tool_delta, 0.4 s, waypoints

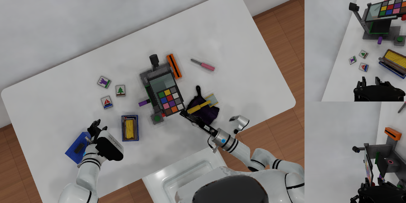R 126 939 63, -83 0 55, 0 100 1, 30. L -181 917 17, -3 81 58, 59 48 -64, 31. Camera 1087, 1 99 12, 100 -1 0

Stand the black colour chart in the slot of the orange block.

R499500500500500500501 L591539508531531525501
